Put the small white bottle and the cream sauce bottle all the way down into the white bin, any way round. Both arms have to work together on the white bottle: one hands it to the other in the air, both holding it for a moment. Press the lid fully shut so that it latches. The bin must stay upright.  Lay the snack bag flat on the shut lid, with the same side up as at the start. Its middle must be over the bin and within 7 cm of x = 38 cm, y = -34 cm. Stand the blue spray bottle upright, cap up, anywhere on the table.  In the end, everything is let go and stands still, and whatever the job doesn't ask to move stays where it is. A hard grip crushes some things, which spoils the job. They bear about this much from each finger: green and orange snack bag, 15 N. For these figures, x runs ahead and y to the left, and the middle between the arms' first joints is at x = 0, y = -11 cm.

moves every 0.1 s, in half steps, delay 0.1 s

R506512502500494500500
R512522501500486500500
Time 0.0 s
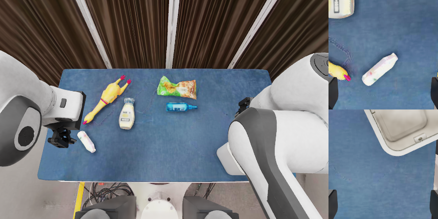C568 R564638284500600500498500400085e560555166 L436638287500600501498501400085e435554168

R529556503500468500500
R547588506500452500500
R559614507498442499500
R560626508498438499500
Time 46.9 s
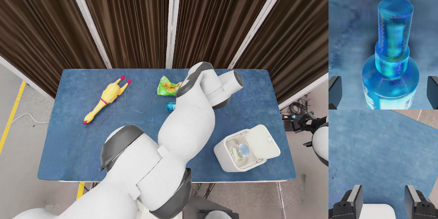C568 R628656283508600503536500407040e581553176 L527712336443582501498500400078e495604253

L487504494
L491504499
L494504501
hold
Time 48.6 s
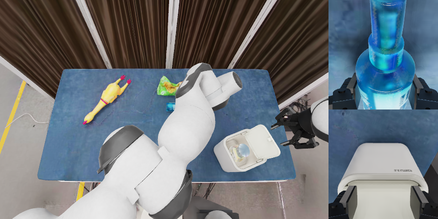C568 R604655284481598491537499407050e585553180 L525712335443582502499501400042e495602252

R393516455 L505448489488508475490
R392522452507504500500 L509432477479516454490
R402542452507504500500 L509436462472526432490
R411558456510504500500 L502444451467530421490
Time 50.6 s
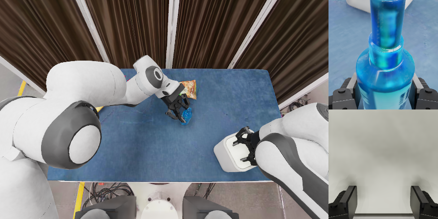C568 R577673274478597491536500407050e584555174 L533699317562559447437497423042e448585271

R507464497503500495500 L511506488502504494490
R507440497503500495500 L508506488502504494490
R507430497 L508506488501504496490
R506428495 L508506488501504496490
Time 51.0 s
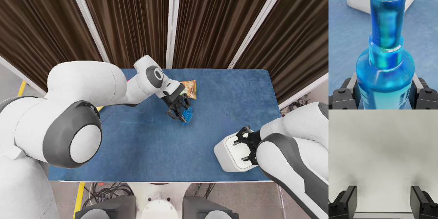C568 R577671274479597492537500407050e584556172 L534699317562558447436498423042e449585271

R505446493 L507506490
R504462491 L504506491
R502476489 L502506494
R502482489 L499506494
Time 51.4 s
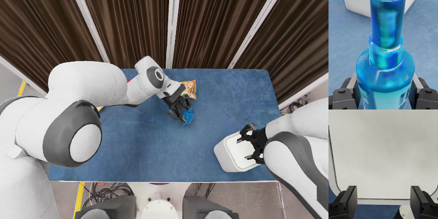C568 R577665275479598494537502407050e584558168 L535699316562557447435499424042e448586272

R502484489 L498506496
R502484489 L498506496
R503484492 L498506496
R503488495 L498506496
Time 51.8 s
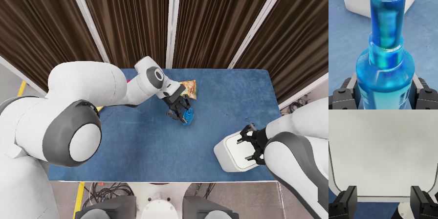C568 R577664274480598493536501407050e584558167 L535699316562557446435500424042e448586272

R502494497 L498506496
R501498498 L498506496
L498506496
L498506496
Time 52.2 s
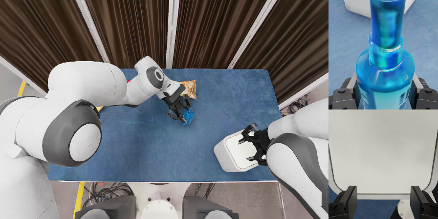C568 R578662273480598493536501407050e584559165 L535699316562557446435500424042e448586272

L498506496
L498506496
L498506496
L498506496
L498506496
L498506496
L498506496
L498506496
L498506496
L498506496
L498506496
L498506496
L498506496
L498506496
L498506496500500500540
L498506496500500500540
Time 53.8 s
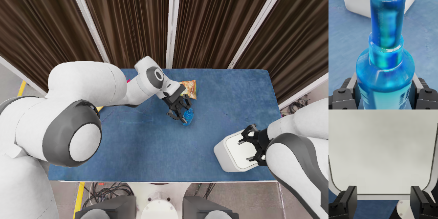C568 R578663273480598492536500407050e584559165 L535699316562557446435500424042e448586272

L498506496500500500540
L498502499502500501536
L498494503502500501528
L498490506503498502519
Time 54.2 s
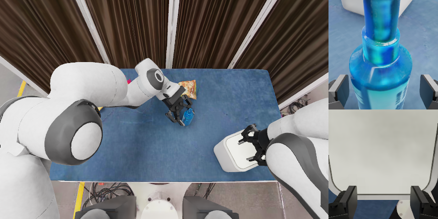C568 R578663273480598492536500407050e584559165 L535701315562556446435499424070e448587272

L498490506503498502511
L498490506
L499492502
L498494499
